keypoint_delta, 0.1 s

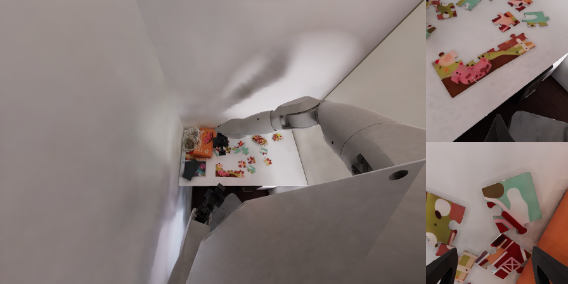R 51 932 416, 1 100 -1, -100 1 -9, 62. L 44 847 104, 47 63 62, 79 1 -61, 0. Base. Head -38 65. Camera 983, 0 90 44, 100 0 0

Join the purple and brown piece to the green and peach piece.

R510497530497500503506501499 L500500500500500500500500500 B500500500 E500499
